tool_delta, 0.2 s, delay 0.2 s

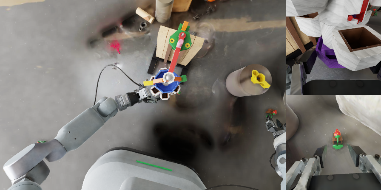R 635 908 -65, 30 77 56, 88 -1 -47, 47. L 53 860 97, 87 35 35, 37 1 -93, 84. Camera 967, -5 100 7, 100 5 0

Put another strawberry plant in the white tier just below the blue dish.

R497503522500500500501 L500500500500500500459
